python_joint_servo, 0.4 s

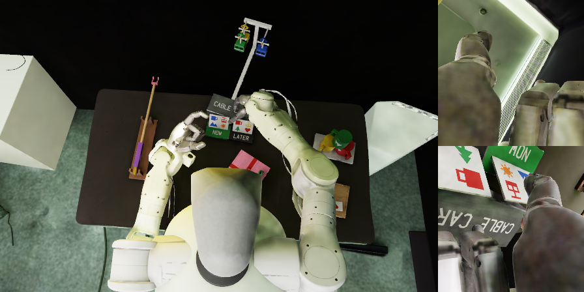R joints 74 -11 12 44 -76 27 -27, 584 -28 86, -22 45 -87, -88 28 37, 73, tips -41 -55 204, -39 -138 204, -16 -76 100, 4 -80 92, 22 -87 79. L joints 12 -14 80 97 -78 27 33, 396 71 362, -23 -84 49, 96 -10 27, 74, tips -45 64 199, -44 151 197, -12 79 98, 5 80 91, 25 86 80. Camera 5 4 1310, 34 2 -94, 4 -100 -1
right.servo_j([1.292, -0.190, 0.206, 0.760, -1.331, 0.480, -0.479])
right.gripper.move(0.073)
right.move_thumb(-0.041, -0.055, 0.204)
right.move_index(-0.039, -0.138, 0.204)
right.move_middle(-0.016, -0.076, 0.100)
right.move_ring(0.004, -0.080, 0.092)
right.move_little(0.022, -0.087, 0.079)
left.servo_j([0.208, -0.250, 1.393, 1.701, -1.355, 0.471, 0.584])
left.gripper.move(0.074)
left.move_thumb(-0.045, 0.064, 0.199)
left.move_index(-0.044, 0.151, 0.197)
left.move_middle(-0.012, 0.079, 0.098)
left.move_ring(0.005, 0.080, 0.091)
left.move_little(0.025, 0.086, 0.080)

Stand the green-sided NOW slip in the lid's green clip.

right.servo_j([1.286, -0.123, 0.217, 0.712, -1.301, 0.468, -0.491])
right.gripper.move(0.076)
right.move_middle(-0.015, -0.076, 0.100)
left.gripper.move(0.076)
